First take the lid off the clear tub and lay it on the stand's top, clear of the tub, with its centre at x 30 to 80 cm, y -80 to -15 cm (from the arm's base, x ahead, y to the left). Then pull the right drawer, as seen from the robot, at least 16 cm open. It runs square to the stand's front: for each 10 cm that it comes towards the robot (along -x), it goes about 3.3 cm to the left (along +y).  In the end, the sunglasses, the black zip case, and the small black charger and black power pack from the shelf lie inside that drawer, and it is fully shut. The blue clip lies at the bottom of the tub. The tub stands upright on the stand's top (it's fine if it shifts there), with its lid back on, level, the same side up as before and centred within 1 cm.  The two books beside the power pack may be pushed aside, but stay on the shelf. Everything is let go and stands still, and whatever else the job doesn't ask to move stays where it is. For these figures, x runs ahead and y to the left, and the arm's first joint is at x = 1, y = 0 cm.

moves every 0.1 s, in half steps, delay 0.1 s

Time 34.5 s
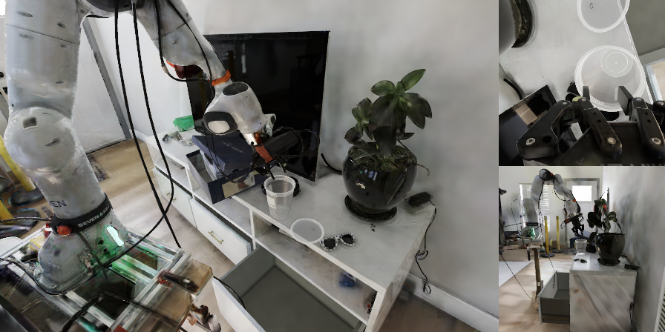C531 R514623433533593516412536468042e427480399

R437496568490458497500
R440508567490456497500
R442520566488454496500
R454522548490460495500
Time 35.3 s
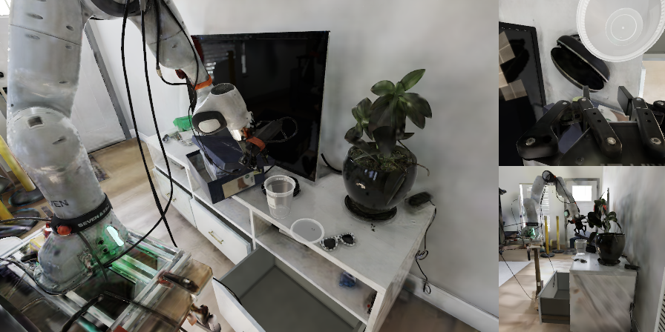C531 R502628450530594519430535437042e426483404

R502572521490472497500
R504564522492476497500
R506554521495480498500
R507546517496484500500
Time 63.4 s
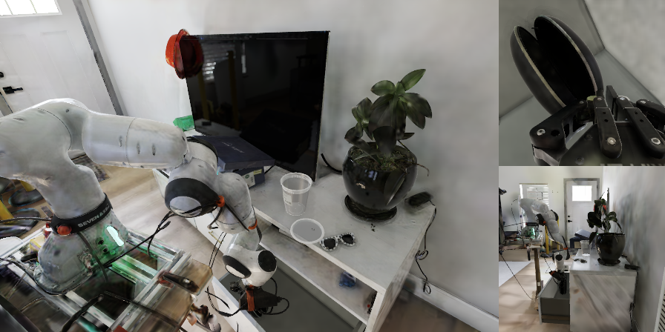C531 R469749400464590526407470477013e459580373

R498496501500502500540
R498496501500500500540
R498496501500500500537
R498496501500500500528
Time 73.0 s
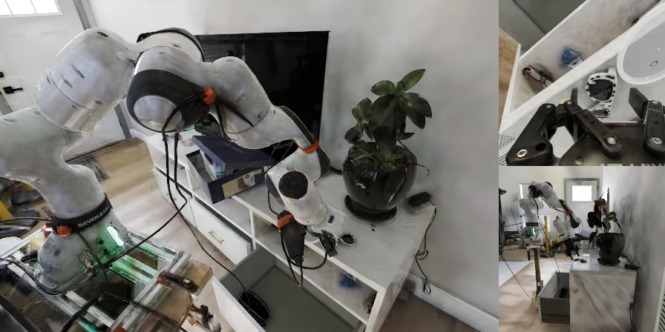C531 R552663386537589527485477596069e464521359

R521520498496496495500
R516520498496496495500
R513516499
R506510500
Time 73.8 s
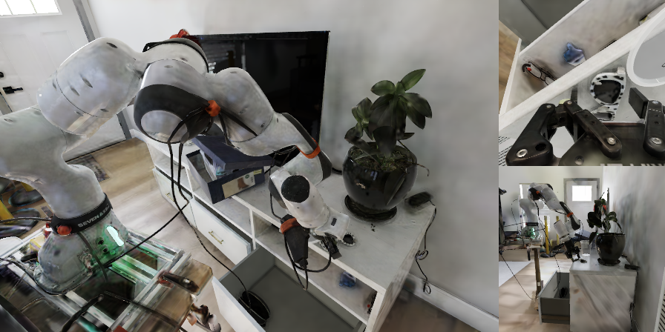C531 R555666385539589526483480596069e465525359

R495496498
R495496498
R495496498
R495498498
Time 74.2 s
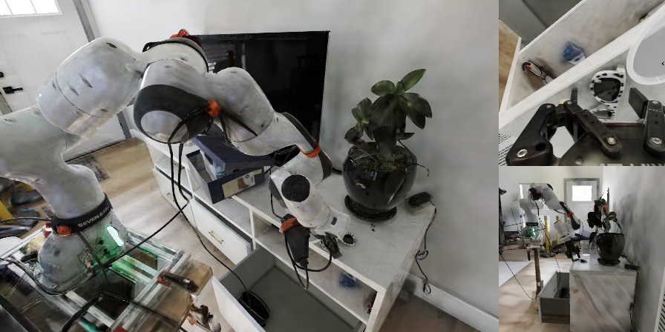C531 R555666385539588525483480596069e465525359

R494498500
R494498502
R493498503
R493498503501500502460
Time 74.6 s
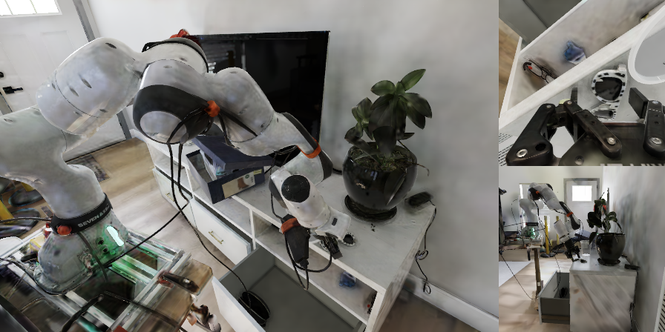C531 R555666385539588526483480596069e465525358

R494498502501500502460
R496496500501500502460
R497496499500500500460
R498496501500500500460
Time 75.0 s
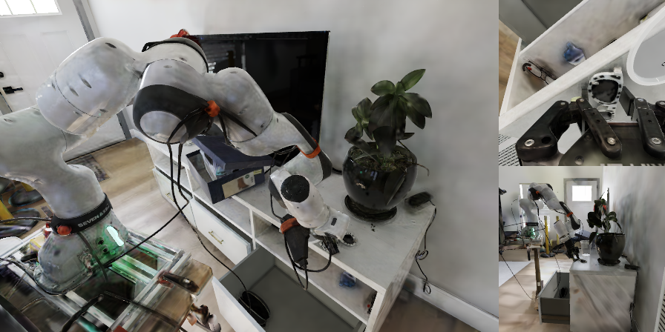C531 R555666385539589526483480596045e465525358

R498498501500500500460
R498498501500500500460
R500498500500500500460
hold
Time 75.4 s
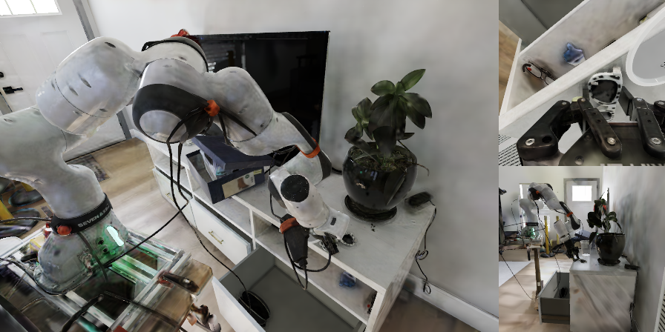C531 R554666385539589526483480596043e465524358

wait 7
R484468487
R471436475501502502490
R446438461504516509490
R426448450507528519490
R436468467507526517490
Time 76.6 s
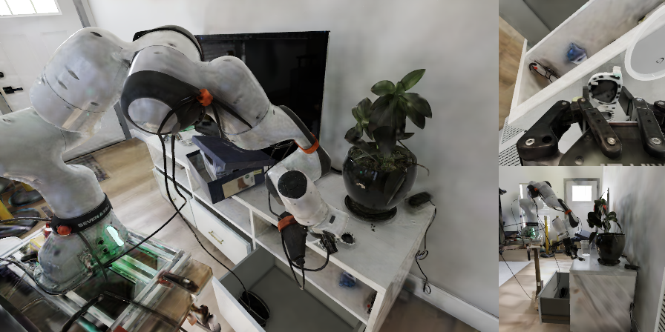C531 R550659380538589524488478597043e463518356

R427484468508530520490
R423490468511536522490
R437494476509530518490
R434502474509532518490
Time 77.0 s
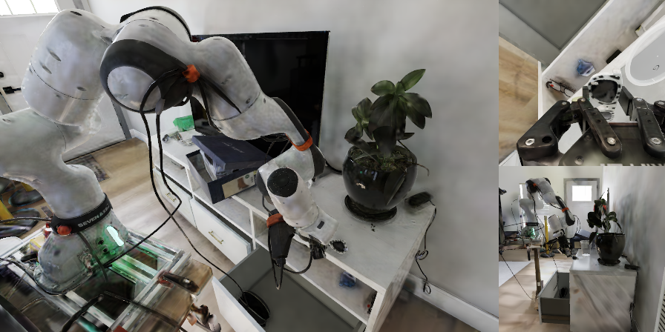C531 R541658375533592523503475597043e460511356

R432510475510536520490
R446510483509530518490
R445524485512532519490
R444536488513536521490
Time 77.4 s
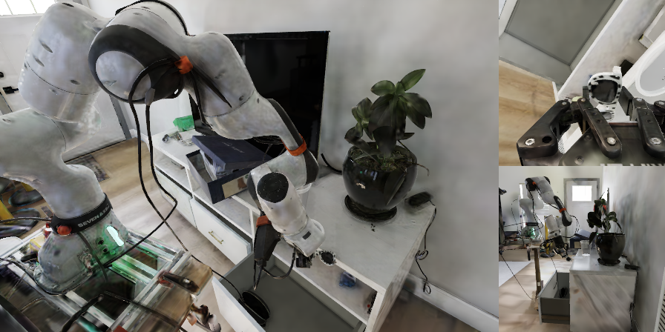C531 R530661370527594522522472594043e458508356

R457532493511530517490
R455544496511532517490
R456556498512534519490
R464554501511530517490
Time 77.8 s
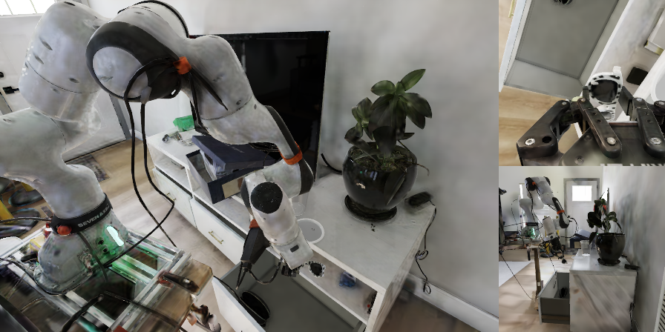C531 R522665368522595523536470588043e459508356

R461568500511532517490
R460576501512534519490
R469568504511532517490
R469574504513534516490
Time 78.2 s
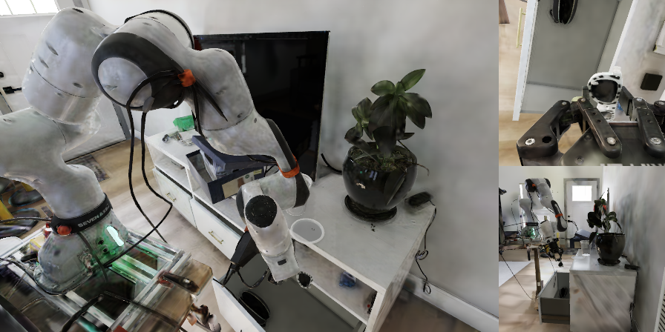C531 R514673367517595525551470580043e460512355

R469580504514536518490
R481572505512532515490
R480580504512534515490
R478586504513538516490
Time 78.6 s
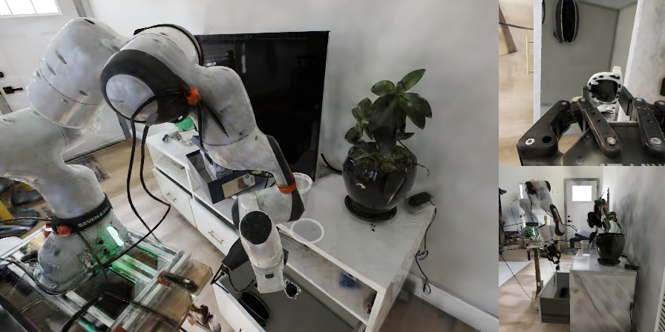C531 R505682367510595529567472569043e462518354

R487576505511534513490
R484584508512536515490
R484590513515540516490
R493576514511534513490
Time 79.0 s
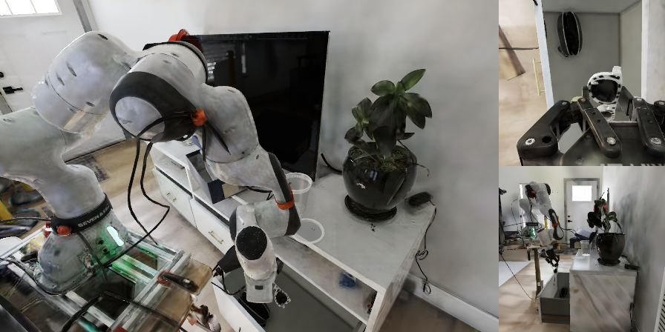C531 R498691368507594533579475556043e464525352

R492584518511536513490
R492590524512540515490
R498578522509536512490
R497584529510538513490
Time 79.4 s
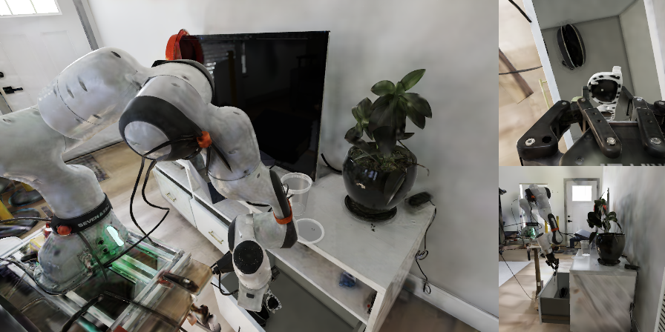C531 R494699371505593537588478543043e465532351

R498590537510540515490
R502580538509534512490e509580522
R501586547508536514490e507588529
R500590554508538514490
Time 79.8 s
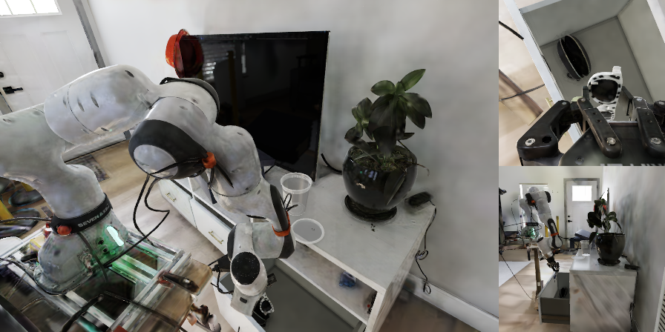C531 R490709376504591541595484526043e466541352

R503584551505534513490
R500590556506536515490
R499594558507540517490
R502586553505536513490
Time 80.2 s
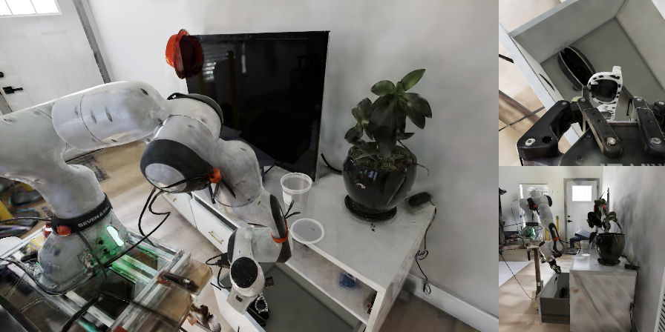C531 R488717383503590544599492509043e466550354

R499590556506538515490
R496592560508540514490e489596547
R498586555507536512490e489588547
R496590555505536513490
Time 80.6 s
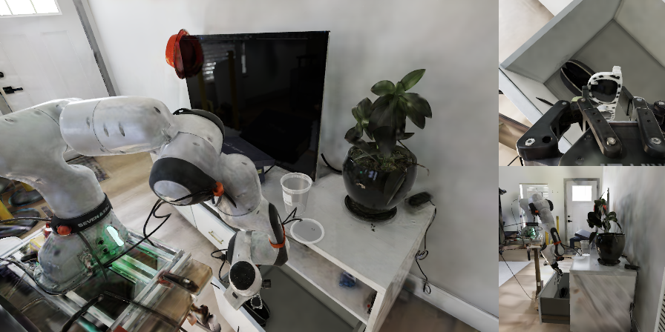C531 R485726392504588548600500492043e466559357

R495590552505534513490
R495586547505534513490
R499570535504526509490
R501564530501524508490e482562546
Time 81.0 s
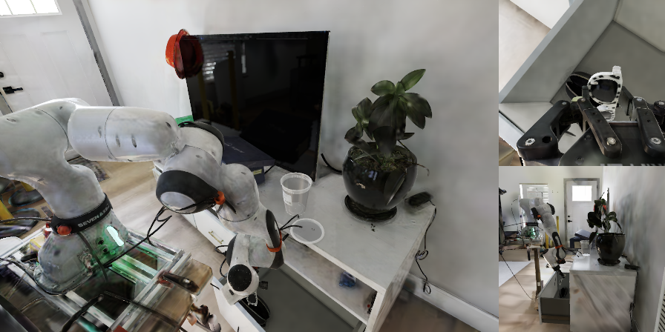C531 R483733398504586550598507481043e464567361

R504556526502522506490e482554548
R503554525500520506490
R500552522500516506490
R498548516500514504490
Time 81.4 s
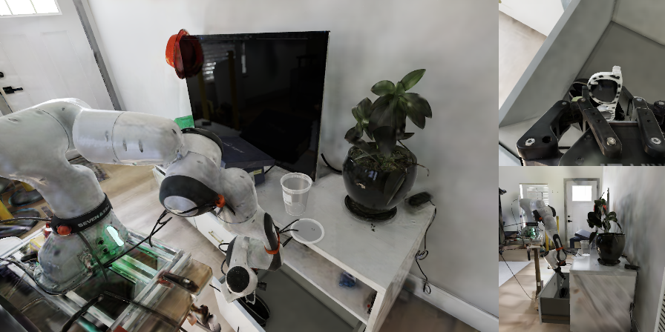C531 R483738402506585552595511471043e463572365

R499546513500514504490
R497544510499514503490e484538541
R498542512499514503490e485538543
R498542512499512503490
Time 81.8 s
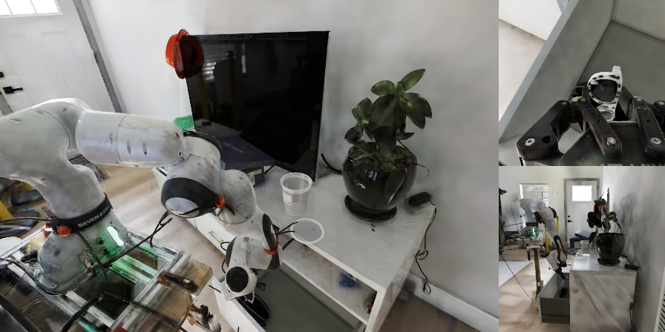C531 R482741404507585552593514466043e462575367

R499536509499508503490
R501532504
R502528499
R501528497
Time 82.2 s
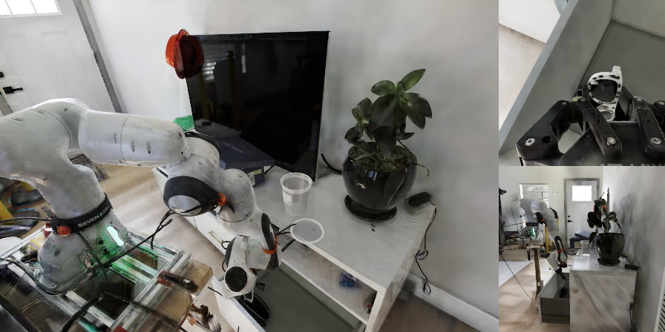C531 R482742406507585553592515464043e461576370

R500526496
R499526498
R499524498
R498518501
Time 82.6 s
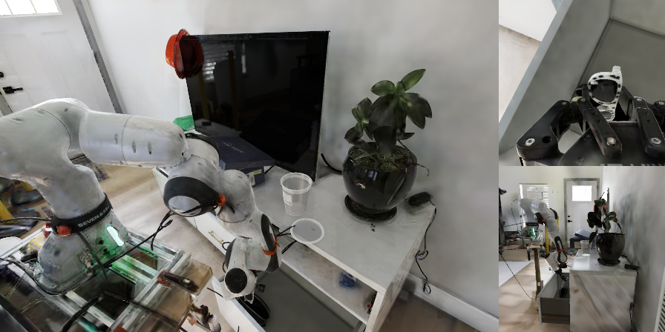C531 R482744405507585552592515463043e461578371

R501510502
hold
R504498499
R503496497
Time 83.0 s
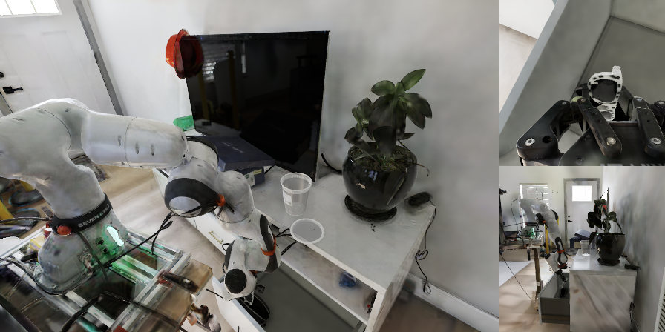C531 R482746406508585552592514463043e460580372

R500496496
R497496499
R497496499
R498496501
R498496501
R498496501
R498496501
R498496501500500500516
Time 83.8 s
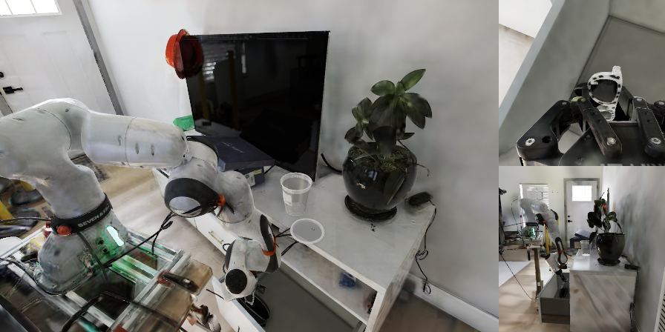C531 R482746405508585551592514463043e460580372

R498496501500500500516
R498496501500500500516
R498496501500500500508
R498496501
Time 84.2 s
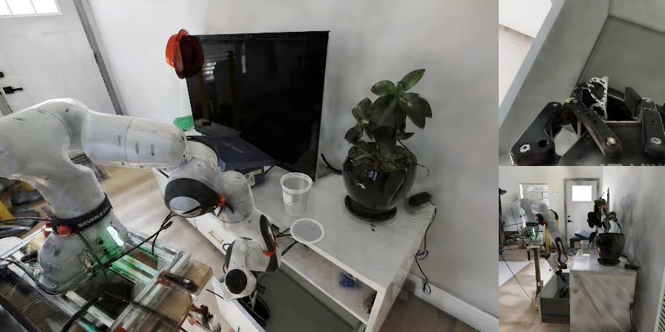C531 R482746405508585551592514463059e460580372

R498496501
R498496501
R500494500
R500496500
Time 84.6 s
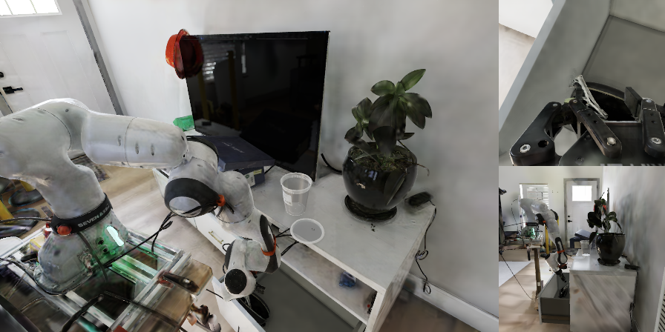C531 R482746405508585551591514462059e460580372

R500496500
hold
R504454499
R509410494
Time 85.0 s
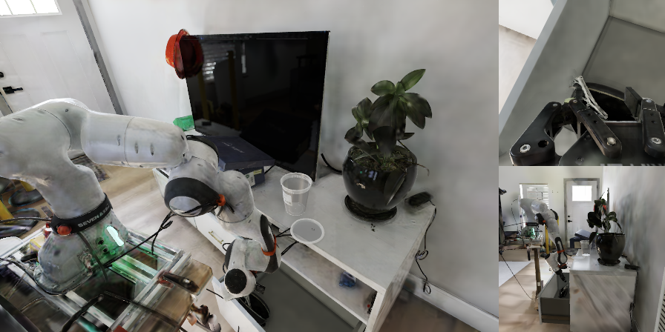C531 R482745406508585552591514462059e461577371

R522398496507512508500
R532400494515524516500
R537414496521534522500e524424473
R535428501526538526500e515440477
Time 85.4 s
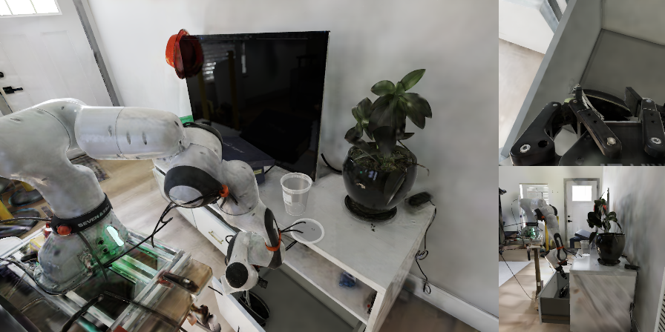C531 R487733405510583554588518456059e464568367

R531436503529538529500
R531440503530536531500
R535440501530536531500
R538440498530534533500
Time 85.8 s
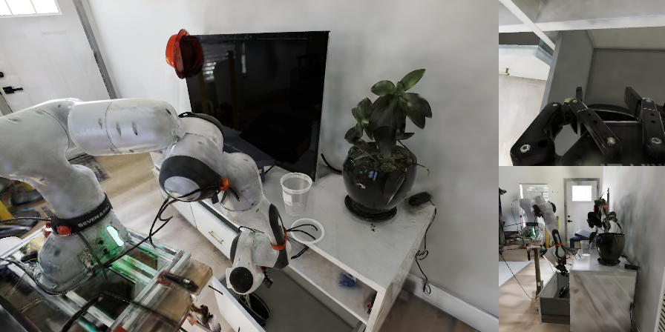C531 R494722406514576564572536441059e466560362

R540438497532534532500
R541438495532532532500
R540436493533532534500e502472478
R538436492535530534500e500474478
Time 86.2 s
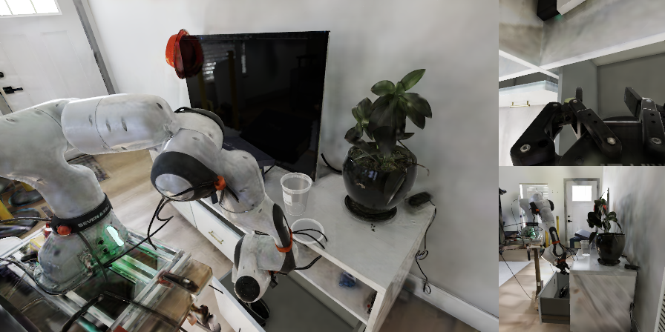C531 R501714406518568571557552436059e466556357

R537436490535530534500
R537438490537528533500
R536438488538526532500
R536440483540526531500
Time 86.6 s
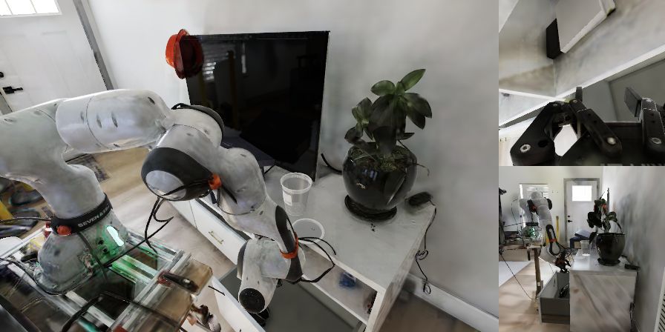C531 R510703404524555580535572440059e466552351

R536442477540524531500
R537446475541522529500
R537448468544520525500
R538450461546518525500
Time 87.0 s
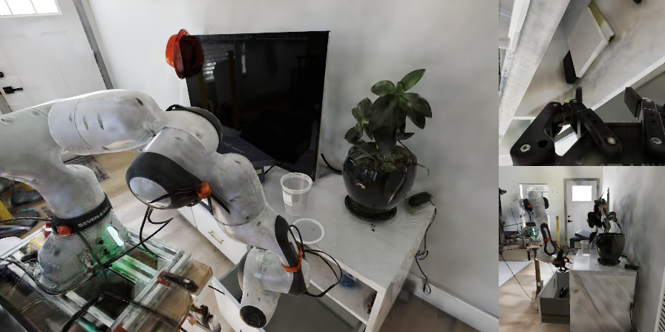C531 R517693400532541586518586452059e464551344

R541444445548514524500
R543442429550510523500
R541430419549508521500
R537422414550506519500
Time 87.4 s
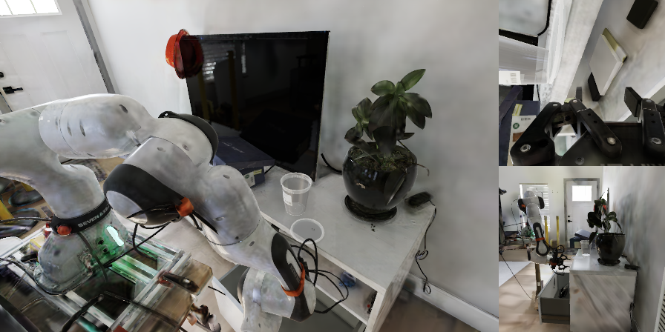C531 R523682392539524589508595471059e461551336

R529420433545502517500
R524422452540498514500
R514454499527494513500
R508480536515490511500
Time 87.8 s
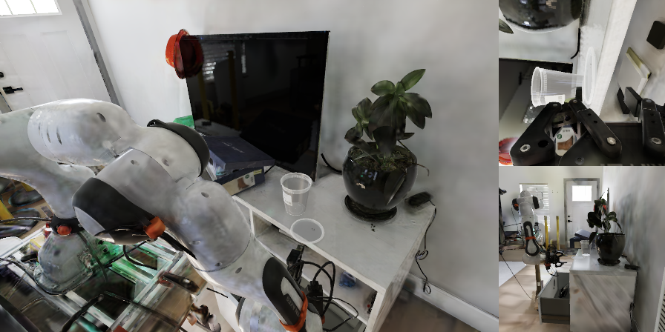C531 R530666379546504589502600494059e457551328

R502498559506488510500e518508534
R497506557503486507500e518508536
R496514551501488508500
R501514540501490508500
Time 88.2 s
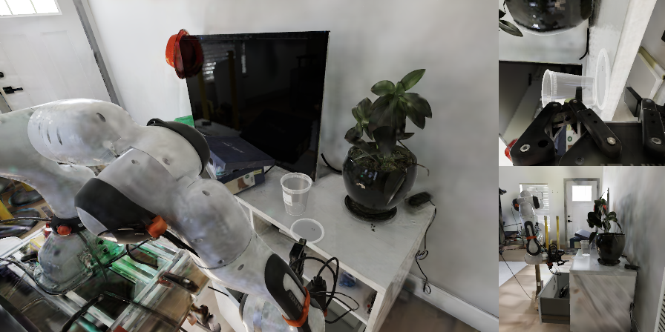C531 R531664386543502590502600497059e457551329

R502516533499494509500
R505516528499494509500
R505516528499494509500
R505518530499494509500
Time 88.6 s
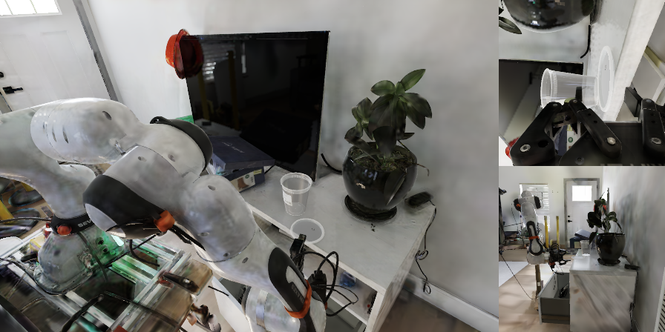C531 R532663388543501590502600498059e458551331

R506520532499494509500
R504522526497494510500
R502524521497494510500
R500526515497494510500
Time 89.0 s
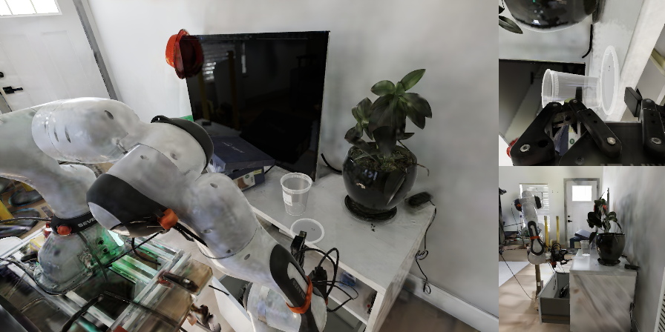C531 R533662391543500590503600499059e459551332

R501526513497494510500
R501526513497494510500
R501526513497494510500
R500526511497494508500
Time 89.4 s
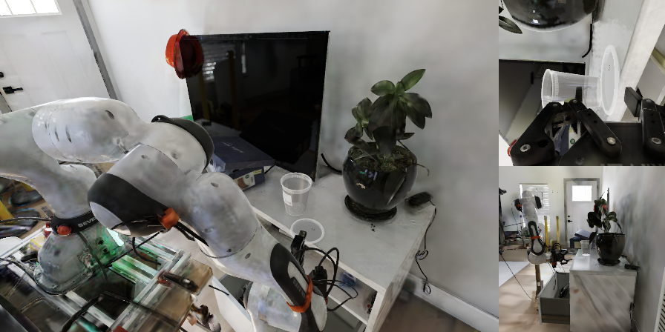C531 R533663391542500591501600499059e459551332

R501522508496496506500
R501518502
R499512498
R498506494
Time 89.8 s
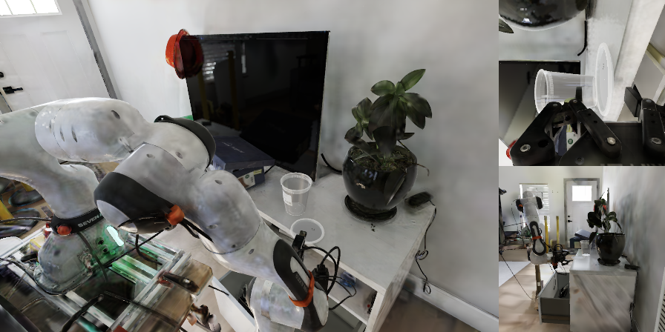C531 R533665393541503591498600497059e460552334

R498500494
R499498496
R498496501
R498494501
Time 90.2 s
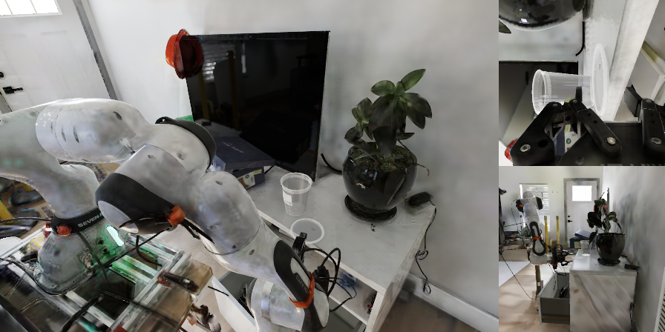C531 R533666392541504591498600497059e460553334

R498494501
R498494501
R498494501
R498494501
R498494501
R498494501501500497460
R498494501501500497460
R498494501501500497460
R498494501501500497460
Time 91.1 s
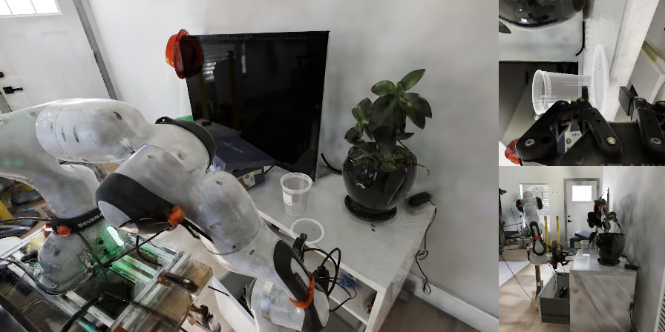C531 R533666392541504591498600497040e460553334

R498496501501500497465
R498496501501500497475
R498498501499500498485
R498498501499500498493
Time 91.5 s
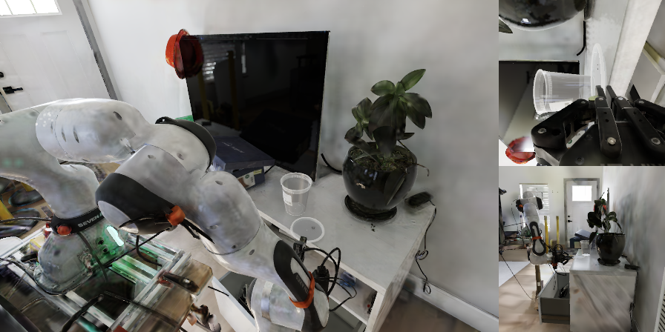C531 R533666393541503591498600497007e460553334

R497498499500500500494
R497500499500500500494
hold
hold
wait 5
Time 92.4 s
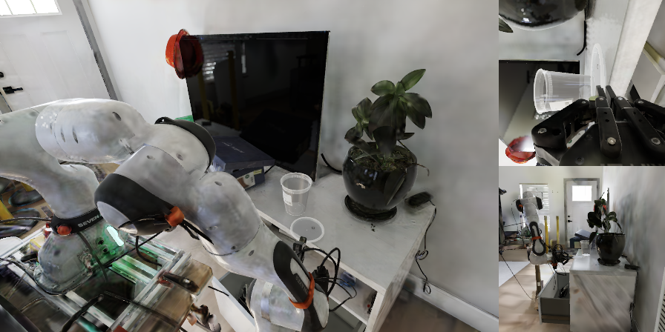C531 R533666393541503591499600497007e459552333

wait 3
R490480474497496497494
R478458449493490492494
R458452431486482486494
R439452421480476482494
R443464438481478484494
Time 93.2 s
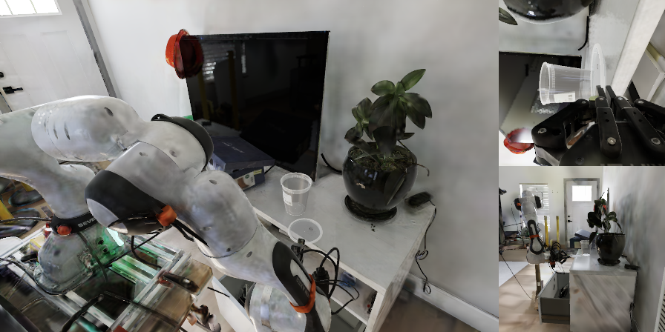C531 R528662385535505594505600493007e458548331

R436478448476476482494
R430490454472472479494
R429510461467468476494
R434526464465468477494
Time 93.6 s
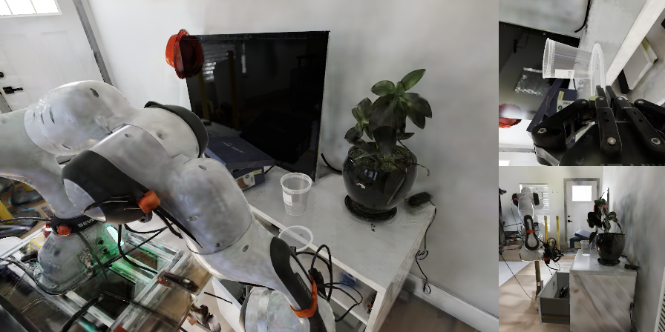C531 R519660376524513596518597482007e458542329

R451548480460470475494
R464568495457472474494
R475584514455474473494
R482592526454474471494
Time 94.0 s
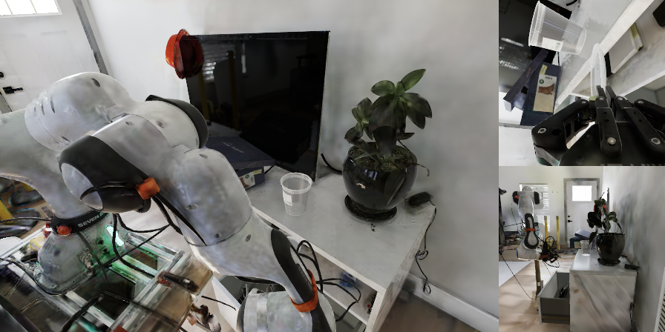C531 R512668374515527595534589470007e459540331

R485586532456480466494
R485580534461482462494
R493564526466488458494
R505550519473492453494
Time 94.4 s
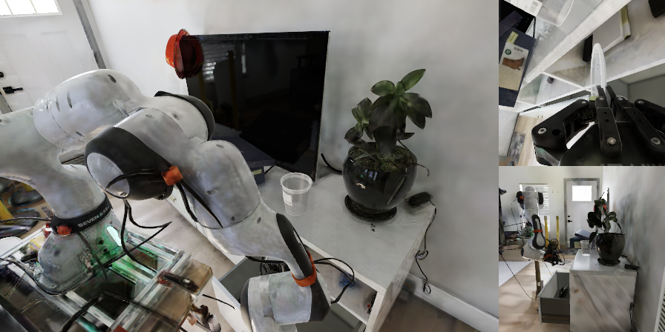C531 R509679379510542590554574460007e461540337

R515536511476492451494
R524528506478492451494
R529524503480492450494
R533522502480492450494
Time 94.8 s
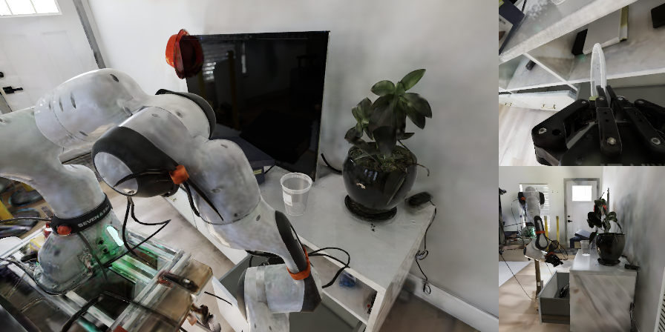C531 R509684381515547587574553458007e462540338

R534522504481492452494e505504513
R533522502483492451494
R533526502482494453494
R531528503484494459494
